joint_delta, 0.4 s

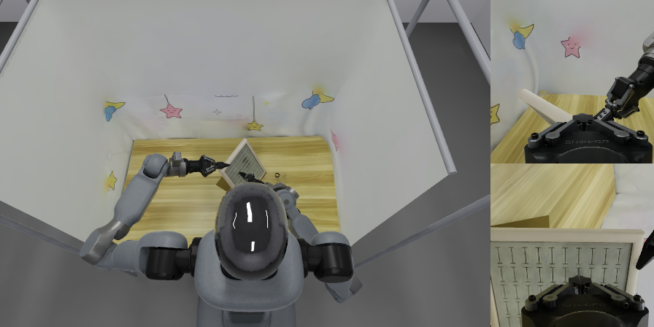R joints -73 70 -1 123 -82 11 -46, 430 33 140, 66 57 -50, 26 45 86, 2. L joints 60 -37 -12 -100 -36 9 58, 436 84 212, 20 -93 -30, -98 -20 -2, 0. Camera -153 9 1331, 47 0 -88, 0 -100 0

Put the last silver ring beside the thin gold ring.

R484480517527515503496498 L502502504503503504501500
